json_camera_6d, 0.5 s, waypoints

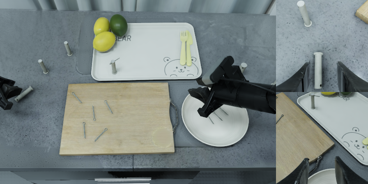R 151 -12 642, -59 -13 79, 62 -70 35, 31. L -366 -13 742, 42 -4 91, 73 60 -31, 29. Camera 705, -1 -51 -86
{"right": {"position": [0.151, -0.012, 0.642], "rotation": [-0.512, -0.699, -0.499, 0.622, -0.702, 0.346], "gripper": 0.031}, "left": {"position": [-0.366, -0.013, 0.742], "rotation": [0.534, -0.796, -0.285, 0.733, 0.604, -0.314], "gripper": 0.029}}

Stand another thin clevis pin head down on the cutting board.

{"right": {"position": [0.177, 0.030, 0.639], "rotation": [-0.510, -0.748, -0.424, 0.657, -0.657, 0.369], "gripper": 0.032}, "left": {"position": [-0.381, -0.006, 0.741], "rotation": [0.522, -0.793, -0.313, 0.717, 0.607, -0.342], "gripper": 0.030}}
